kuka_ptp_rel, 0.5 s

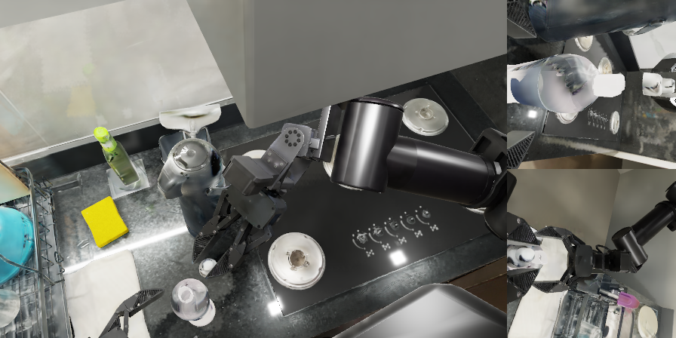R joints -49 -39 54 -120 -29 37 64, 306 72 270, -32 76 -57, 92 39 0, 28. L joints 32 55 -6 -112 26 -13 -42, 279 141 123, 30 -89 -35, -95 -32 1, 103. Camera 143 56 861, 44 -17 -88, -37 -93 0

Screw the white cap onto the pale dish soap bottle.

R: GRIP(0.0)
L: PTP_REL {A1 -3.03, A2 -1.42, A3 -2.66, A4 -1.44, A5 -1.33, A6 3.20, A7 1.21}
